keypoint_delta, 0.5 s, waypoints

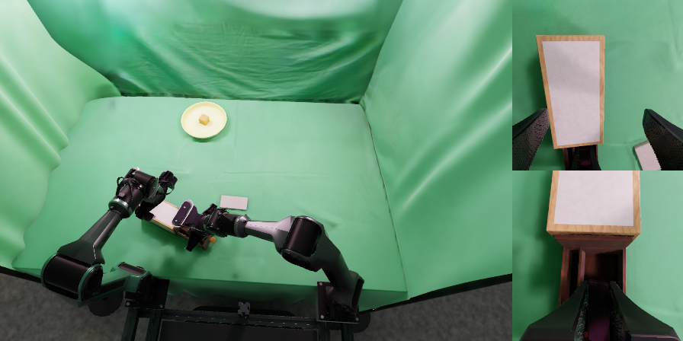R -190 981 321, -46 86 21, 43 1 90, 19. L -291 910 388, 0 99 14, 48 -12 87, 99. Camera 1019, 1 88 48, 100 -1 0

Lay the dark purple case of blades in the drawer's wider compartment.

R500503500507500518490500483 L500500500498501496502499504
